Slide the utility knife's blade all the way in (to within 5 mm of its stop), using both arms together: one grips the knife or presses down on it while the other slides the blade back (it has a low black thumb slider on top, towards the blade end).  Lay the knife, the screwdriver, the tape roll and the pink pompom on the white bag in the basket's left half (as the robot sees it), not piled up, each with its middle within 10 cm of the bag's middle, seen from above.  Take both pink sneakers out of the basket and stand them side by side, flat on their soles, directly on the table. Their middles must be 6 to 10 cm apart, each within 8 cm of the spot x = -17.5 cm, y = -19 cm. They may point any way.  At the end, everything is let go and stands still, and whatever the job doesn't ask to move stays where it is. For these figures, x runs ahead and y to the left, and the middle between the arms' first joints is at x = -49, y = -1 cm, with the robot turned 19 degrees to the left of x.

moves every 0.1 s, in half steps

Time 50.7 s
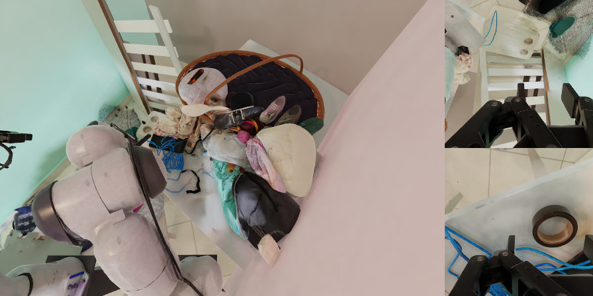C564 R407737351524597509460501592076e446595275 L339646332507588546401500515045e306596186

R493544519
R493542519
R491542519
R489538519
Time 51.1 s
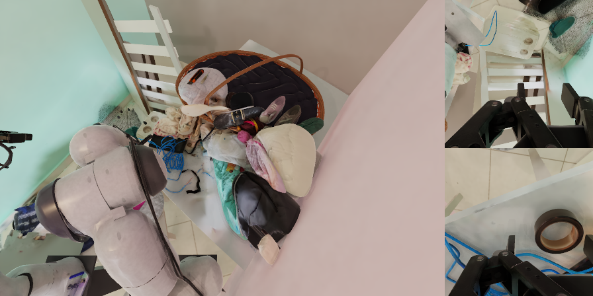C564 R407740351524597509460501592076e446597277 L339646332507588546401500515045e306596186

R489532519
R488526521
R490522523
R490520523
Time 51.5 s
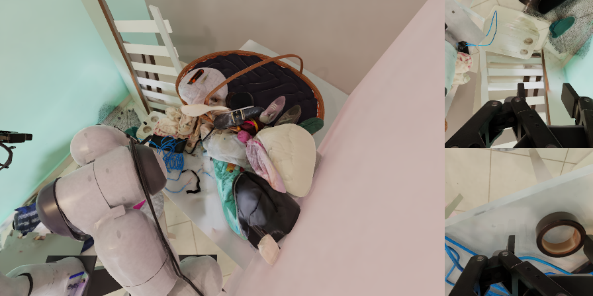C564 R407741351523597509460501592076e445597278 L339646332507588546401500515045e306596186

R490520523
R489520519
R491516513
R495510508
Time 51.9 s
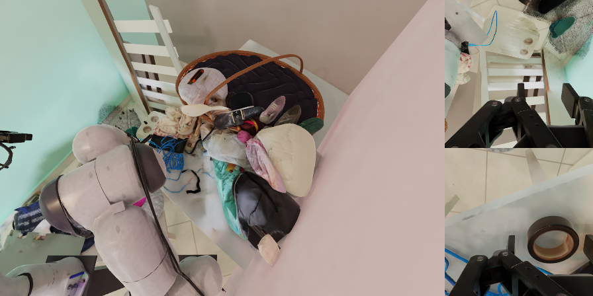C564 R406744353523597510460500591076e444599279 L339646332507588546401500515045e306596186

R498502504
hold
R502494498
R502494496
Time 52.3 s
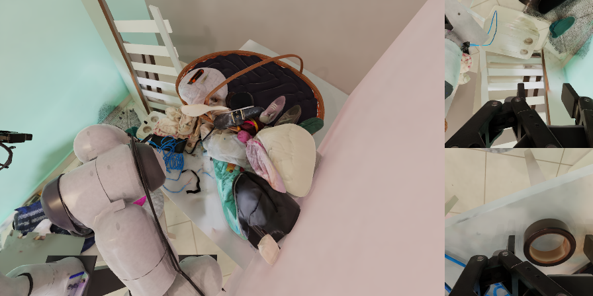C564 R406744354522597510460500591076e444600280 L339646332507588546401500515045e306596186

R504494496
R504494496
R504494496
R504494496
R504494496
R504494496
R504494496
R504496496
R504496494
R504498494
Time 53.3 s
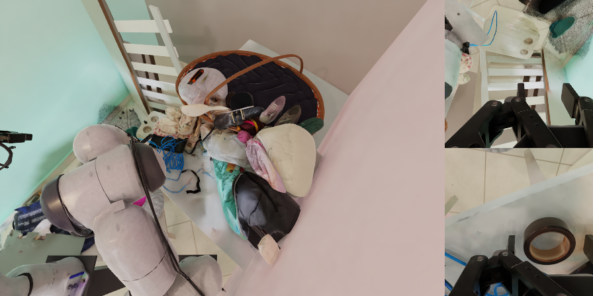C564 R406744354522597510460500591076e444600280 L339646332507588546401500515045e306596186

R502500496
hold
hold
hold
hold
